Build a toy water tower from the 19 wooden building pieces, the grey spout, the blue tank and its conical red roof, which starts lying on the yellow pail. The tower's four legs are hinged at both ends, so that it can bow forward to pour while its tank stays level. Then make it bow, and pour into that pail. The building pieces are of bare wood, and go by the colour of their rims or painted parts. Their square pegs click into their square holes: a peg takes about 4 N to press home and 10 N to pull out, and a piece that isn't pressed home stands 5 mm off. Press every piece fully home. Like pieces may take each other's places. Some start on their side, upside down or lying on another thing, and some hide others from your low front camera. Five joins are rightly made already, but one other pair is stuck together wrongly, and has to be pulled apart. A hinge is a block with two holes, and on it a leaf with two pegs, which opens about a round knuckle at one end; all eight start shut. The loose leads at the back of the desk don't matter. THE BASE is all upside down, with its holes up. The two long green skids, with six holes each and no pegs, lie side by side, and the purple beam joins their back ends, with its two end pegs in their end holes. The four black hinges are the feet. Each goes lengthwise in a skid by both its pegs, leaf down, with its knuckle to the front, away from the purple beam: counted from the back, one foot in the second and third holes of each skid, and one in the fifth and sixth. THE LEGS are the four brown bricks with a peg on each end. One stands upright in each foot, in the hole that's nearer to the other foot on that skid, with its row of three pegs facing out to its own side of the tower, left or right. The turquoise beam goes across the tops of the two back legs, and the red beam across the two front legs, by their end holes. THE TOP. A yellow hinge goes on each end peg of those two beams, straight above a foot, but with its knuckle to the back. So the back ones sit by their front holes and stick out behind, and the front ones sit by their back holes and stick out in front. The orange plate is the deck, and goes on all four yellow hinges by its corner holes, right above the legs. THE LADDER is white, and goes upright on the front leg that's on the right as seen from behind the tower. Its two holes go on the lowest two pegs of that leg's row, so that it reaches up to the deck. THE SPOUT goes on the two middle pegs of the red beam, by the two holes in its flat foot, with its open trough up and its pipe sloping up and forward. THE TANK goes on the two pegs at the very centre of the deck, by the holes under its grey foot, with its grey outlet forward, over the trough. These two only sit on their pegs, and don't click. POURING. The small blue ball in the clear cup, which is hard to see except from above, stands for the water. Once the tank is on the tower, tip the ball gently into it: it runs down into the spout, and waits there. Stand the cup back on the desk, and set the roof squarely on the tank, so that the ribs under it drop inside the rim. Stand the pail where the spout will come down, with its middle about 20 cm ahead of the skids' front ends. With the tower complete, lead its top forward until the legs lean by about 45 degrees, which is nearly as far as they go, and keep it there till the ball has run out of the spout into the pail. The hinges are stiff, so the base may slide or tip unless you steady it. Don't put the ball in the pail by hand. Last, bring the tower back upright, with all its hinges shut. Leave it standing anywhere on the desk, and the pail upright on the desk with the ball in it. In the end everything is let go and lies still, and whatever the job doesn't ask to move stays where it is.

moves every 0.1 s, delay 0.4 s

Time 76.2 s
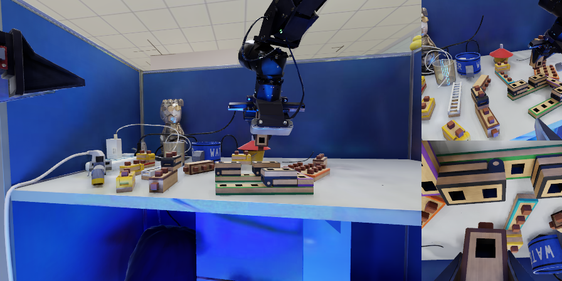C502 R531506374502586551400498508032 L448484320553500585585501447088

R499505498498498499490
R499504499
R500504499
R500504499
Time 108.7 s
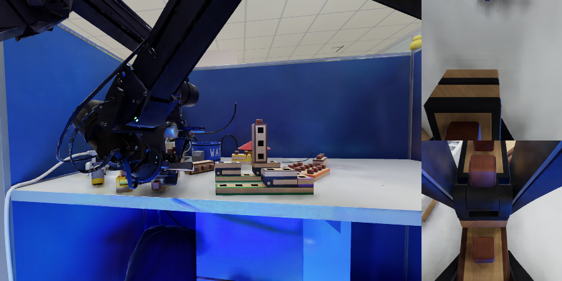C502 R473527362516546587599498483031 L474521368500600501599500483031

R502549480482492495490 L500467507507498496490
R502549480482492495490 L501465507508499496490
R502548480482493495490 L500463508508498496490
R502549480481493495490 L501463508508498496490
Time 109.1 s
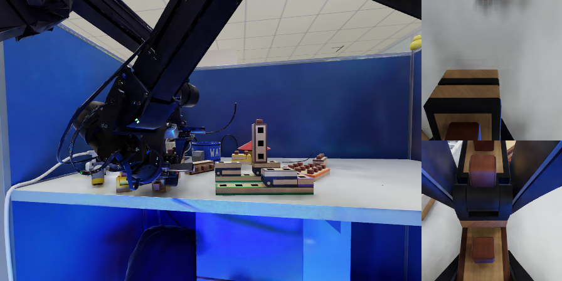C502 R473528362516546587599498483032 L474521368501600501599500484031

R503549481482493495490 L501463507508499496490
R503550480482492494490 L501465507508499496490
R503550480482492494490 L501465507508498496490
R503550480481492494490 L501465507508498496490
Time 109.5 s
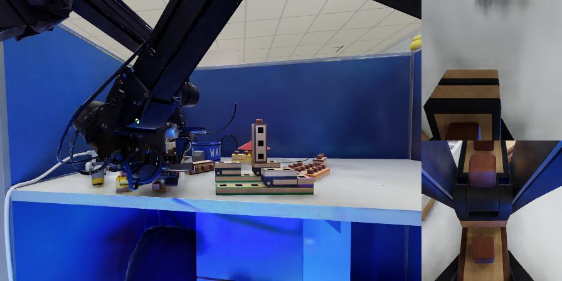C502 R473528362516546587599498483031 L474521368500600501599500484031

R503550480481492494490 L501465507508498496490
R503550480481492494490 L501465508508498496490
R502550480481492495490 L501465508508498496490
R503550479481492494490 L501466507508498496490
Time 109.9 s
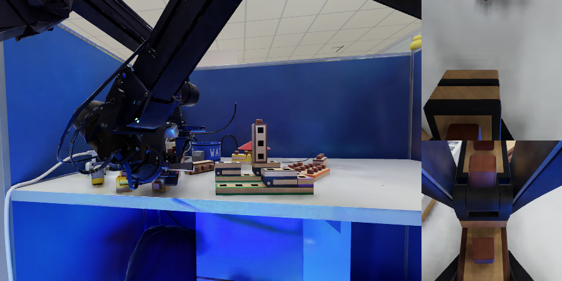C502 R473528363516546587599498483031 L474521368500600501599500483031

R503551479481492494490 L501467507507498496490
R503551479481492494490 L501467507508498496490
R503551479481492494490 L501468506507498496490
R503552479481492495490 L501468507508498496490
R503551479481492495490 L501468507508498496490
R503551479481492495490 L501468507508498496490
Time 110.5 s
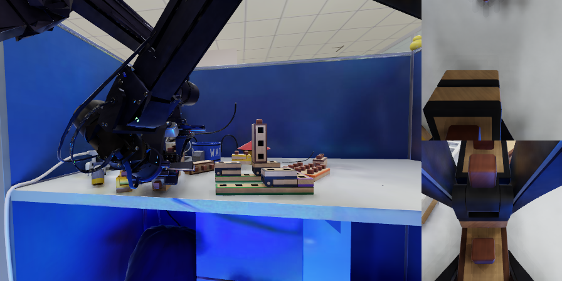C502 R473527363516546587599498483032 L474520368500600501599500483031

R502551480481492495490 L500467508508498496490
R502550480481492495490 L500467508508498496490
R502550479481492495490 L500468508508498496490
R503555477480492494490 L500467508508499496490
